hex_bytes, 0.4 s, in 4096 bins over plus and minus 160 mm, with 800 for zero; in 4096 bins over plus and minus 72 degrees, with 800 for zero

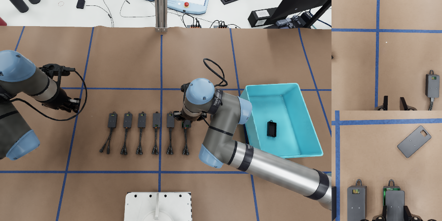R 106 759 230, 0 100 0, 100 0 -1, 34. L -368 664 245, 0 100 0, 100 0 -1, 26. Camera 796, 1 94 34, 100 -1 0

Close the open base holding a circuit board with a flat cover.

7FC7FF81C800800800FFF800800800800800800B41
